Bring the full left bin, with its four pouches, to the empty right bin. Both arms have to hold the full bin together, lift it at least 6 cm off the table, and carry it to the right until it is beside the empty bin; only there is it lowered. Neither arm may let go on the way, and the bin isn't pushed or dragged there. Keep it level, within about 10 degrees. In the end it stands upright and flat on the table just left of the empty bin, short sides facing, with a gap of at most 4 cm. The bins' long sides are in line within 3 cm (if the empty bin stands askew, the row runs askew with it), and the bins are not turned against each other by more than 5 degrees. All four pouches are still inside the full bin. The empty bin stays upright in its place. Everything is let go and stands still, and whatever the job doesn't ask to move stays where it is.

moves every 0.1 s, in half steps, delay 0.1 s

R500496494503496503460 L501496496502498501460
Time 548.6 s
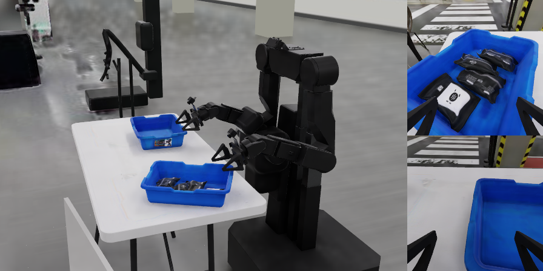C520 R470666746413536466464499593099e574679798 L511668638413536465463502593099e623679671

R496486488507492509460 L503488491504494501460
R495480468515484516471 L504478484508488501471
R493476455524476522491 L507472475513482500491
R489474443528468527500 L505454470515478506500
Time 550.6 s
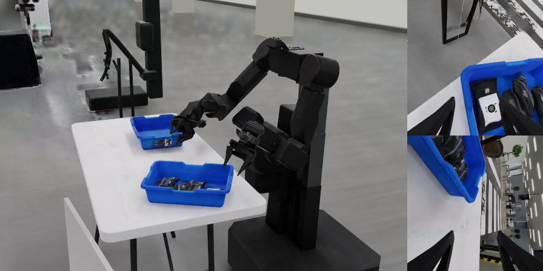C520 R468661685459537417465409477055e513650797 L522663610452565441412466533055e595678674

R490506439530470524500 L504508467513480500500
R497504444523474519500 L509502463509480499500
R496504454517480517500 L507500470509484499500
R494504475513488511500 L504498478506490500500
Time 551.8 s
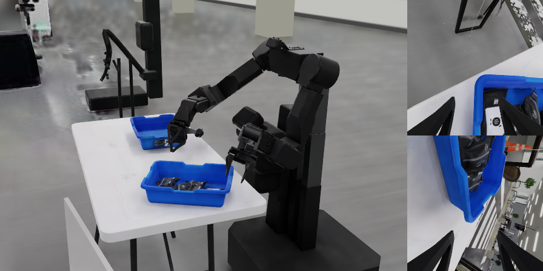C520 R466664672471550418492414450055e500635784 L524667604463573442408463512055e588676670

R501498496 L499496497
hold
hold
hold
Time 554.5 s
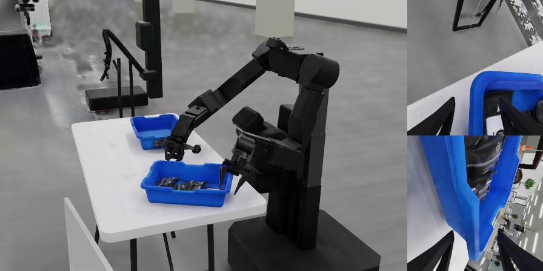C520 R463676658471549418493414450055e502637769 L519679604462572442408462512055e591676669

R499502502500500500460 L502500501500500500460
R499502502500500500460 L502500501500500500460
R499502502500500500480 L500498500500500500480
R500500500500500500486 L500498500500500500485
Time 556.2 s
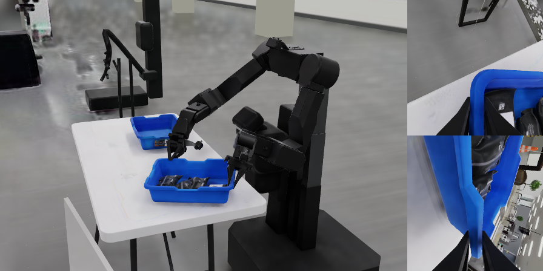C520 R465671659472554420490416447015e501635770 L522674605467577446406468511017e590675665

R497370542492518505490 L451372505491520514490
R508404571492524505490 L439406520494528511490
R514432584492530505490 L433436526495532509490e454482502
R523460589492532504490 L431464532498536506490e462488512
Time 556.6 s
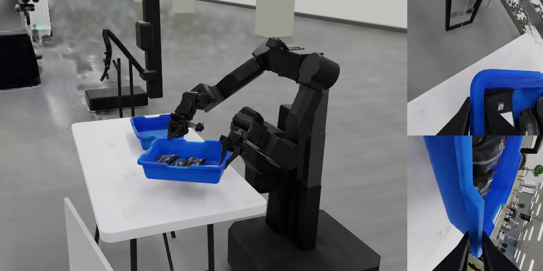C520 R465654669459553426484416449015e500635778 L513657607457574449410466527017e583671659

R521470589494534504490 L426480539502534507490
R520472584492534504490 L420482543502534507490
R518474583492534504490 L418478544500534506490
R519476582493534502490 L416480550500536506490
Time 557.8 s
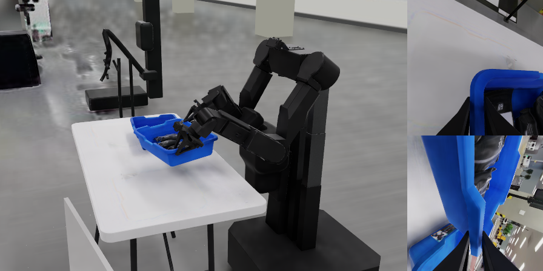C520 R478652717417551478455415473015e534668786 L470656639433574496454463581017e567661656

R518490539492528504490 L419488568500530504490
R514500533495522502490 L432494563502524505490e459466496
R511506523495518502490e549522477 L445500552503520503490e467470492
R507506509495510502490e543518475 L466500530499512502490
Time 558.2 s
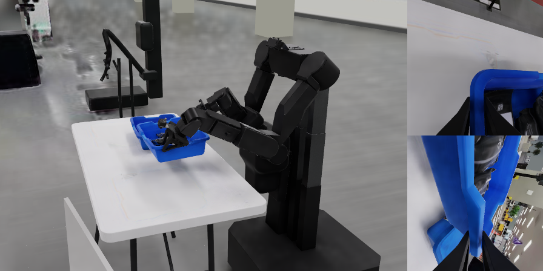C520 R481654725414550494451414482015e543673784 L457658650432573509471462588017e560656655

R510504495492504499490 L476496519499508502490
R503494497 L483486513
R499488497 L486478510500502506490
R499488497 L486474510502502507490
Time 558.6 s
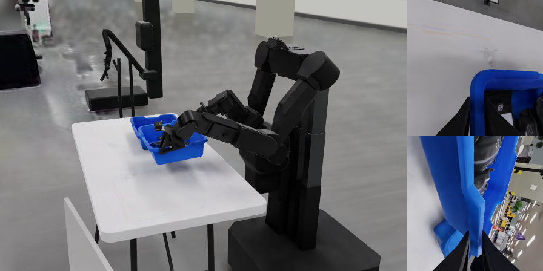C520 R482657726414551496450415485015e548675782 L455661652434574511473463589017e559655655

R499486497 L486474510502502507490
R499486497 L486476508
R499488497 L486476508502502505490
R499488497 L490478505
R501492498 L492482505
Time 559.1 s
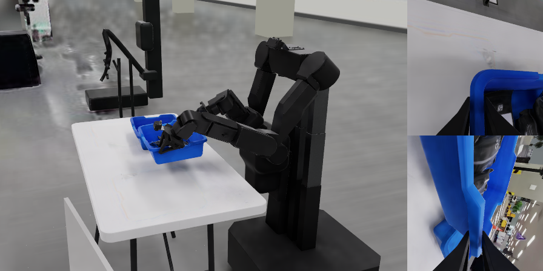C520 R482656726414551496450414486015e548675782 L455660652434574512474463589017e559655654

L494488504
L496490505
L496490505
L496492505
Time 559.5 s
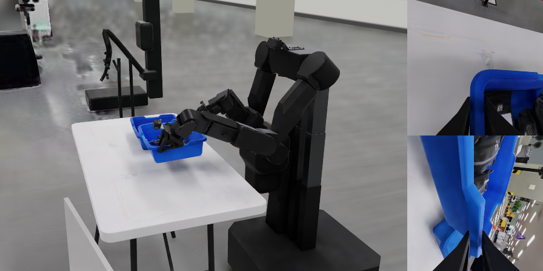C520 R483655726414550495451414486015e548675782 L454659652433573512475462589017e558654654

L497492503
L499496504
L499496504
L499498504
L499496504
L499496504
L499496502
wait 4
R500506500501500503490 L499504504499500504490
R500512500 L499510504500500506490
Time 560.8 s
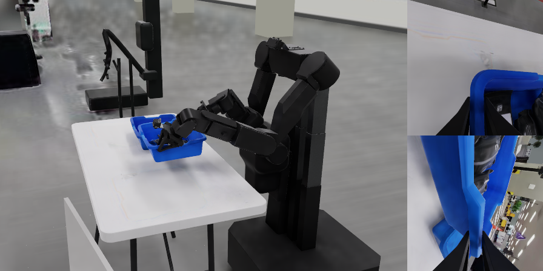C520 R482655726413549495451414487015e549675783 L454658653432573512475462589017e558654654

R502530501504498508490 L503534503502502505490
R503546503505498510490e520504550 L509562505503502503490
R509566503507496505490e526504550 L515590506504502500490
R512580502507498498490 L520608503505500493490
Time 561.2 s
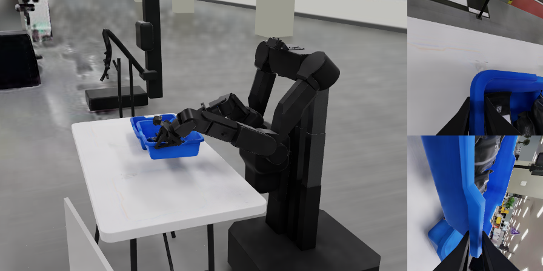C520 R482657726409542496458410490015e550676787 L451657653425565512480460590017e559655655

R506574502507496498490 L520604499503500491490
R504564501507496498490 L517592500502500490490e526516493
R504556501508496496490 L518582498502500490490e522512491
R504554501506496496490 L521580495500502489490
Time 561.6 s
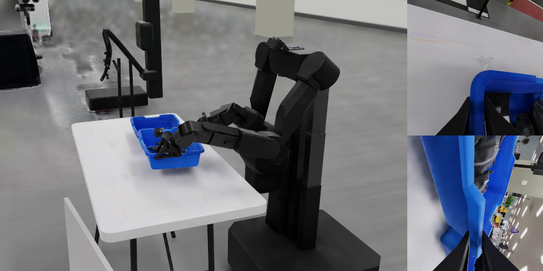C520 R482668726409541497459409489015e554676793 L451668654424564512479458588017e562658656

R506548502506496496490 L520574497500502489490
R506544502506496496490 L522568498500502489490
R506534502505496498490 L520558497499502491490
R506528502505496498490 L520550499499502491490
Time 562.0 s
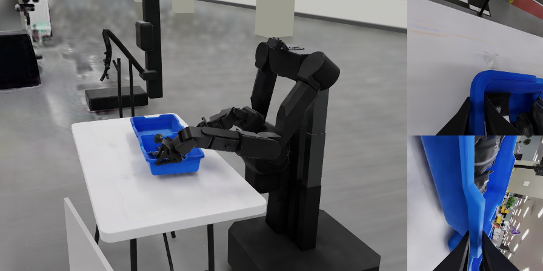C520 R482673726409542496458410489015e555676795 L451673653425565512479458588017e563659656

R505522504507498498490 L520546499499502491490
R506518502507498498490 L520542499499502491490
R506518502505496498490 L520542499499502491490
R505518504505496498490 L520540499499502491490
R506518502505496498490 L520540499499502491490
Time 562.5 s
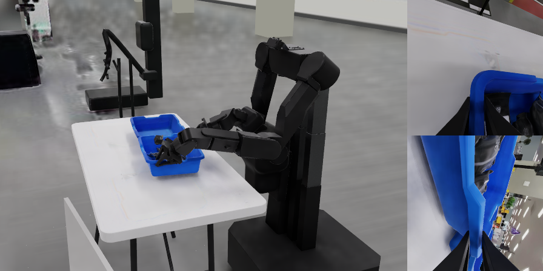C520 R482674726409542496458410489015e555676795 L451674653425565513479458588017e564659656

R506514502 L516534497498502493490
R501508503 L509522499
L504510500
L502504501
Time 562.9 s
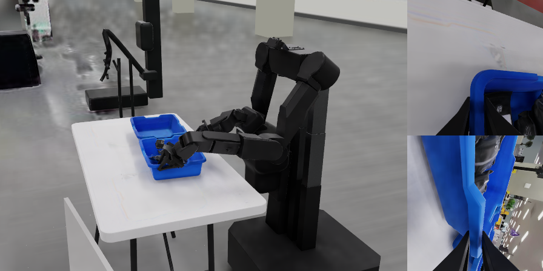C520 R483676726410543496457411486015e555676796 L453679653427567513478459589017e565660655

L503504499
L503504499
hold
L503504499
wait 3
R500498500500502500530 L503502499500498500529
R500498500500502500530 L502502501500498500529
R500498500499502502526 L501500498500498500524
R497496503499502502506 L500500494502498501506
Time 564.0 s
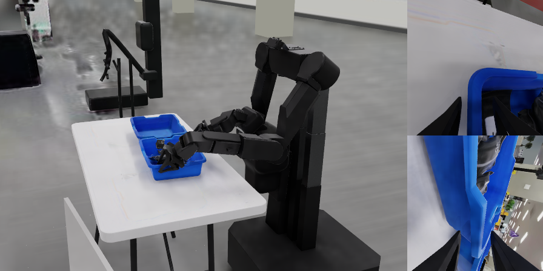C520 R483677726410543495458411485040e555676796 L454679654427567513479460589041e565660655

L498498495
L498500495
hold
R501496503500502500513 L500494496500500500513
R508494503500500500513 L500488494500500500513
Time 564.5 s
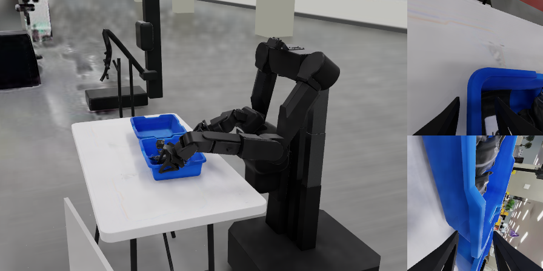C520 R483677726410543495458411486046e555676797 L454679654427567513479460589046e565660655

R517486506500500500507 L500476489499498502508
R527480508 L500464483
R536462507 L499446478
R540452506 L500438477
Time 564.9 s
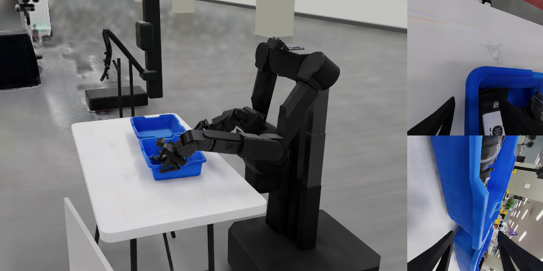C520 R486675728410544497457411483056e556676797 L455677654428568514479459589055e565660655

R539436504491500501500 L497424473
R537428505491500501500 L493414468498498506500
R528422504492500504500 L493416468495498507500
R521420501492500504500 L493426472495498507500
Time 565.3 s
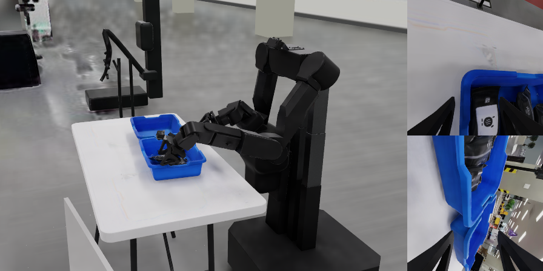C520 R493666729411545497456412482056e559677794 L455668653429569515479459589056e564659654

R511436500492500504500e511508447 L497446480498498506500
R501446496490502505500e512508449 L495458479499496504500
R500468500492502504500 L496470482
R497478497493500502500 L494474481496498505500
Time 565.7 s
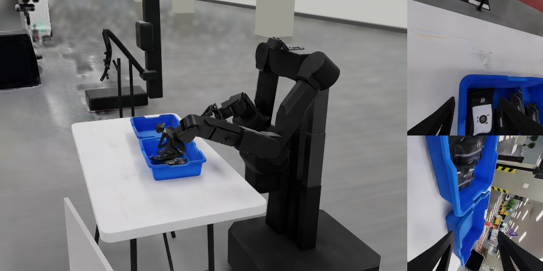C520 R496658730411545497456412483056e562679787 L455662652429568515479458588056e562657653

R497486501 L495478483496498505500
R496484500 L496480482
R499484497 L497482484
R499486497 L497482484
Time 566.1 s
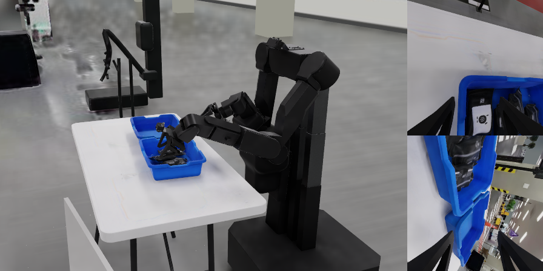C520 R496657730411545496456412483056e562679786 L455661652428568515479458588056e562657653

R499490497 L497484484
R498494499 L498488489
L500494494
hold
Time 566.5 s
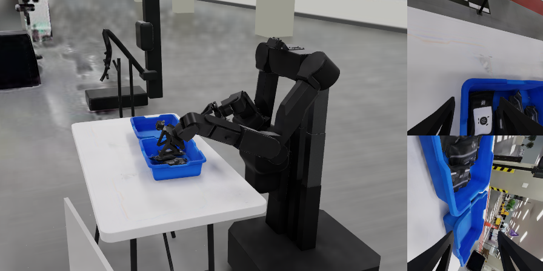C520 R495656730411545496456411485056e561679786 L455659651427567514479459589056e562656652

hold
hold
hold
hold
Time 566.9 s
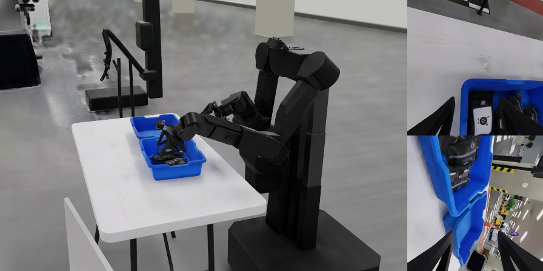C520 R495656730411544496457411485056e561679785 L455659651427567514479459589056e562656652

hold
hold
hold
hold
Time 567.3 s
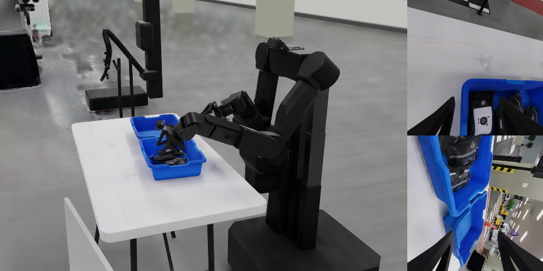C520 R495656730411545496457411485056e561679785 L455659650427567514479459589056e562656652

hold
hold
hold
hold
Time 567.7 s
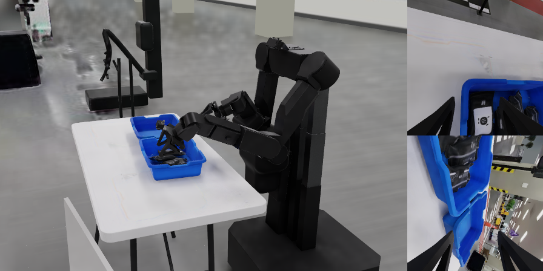C520 R495656730411545496457411485056e561679785 L455659650427567514479459589056e562656652

done
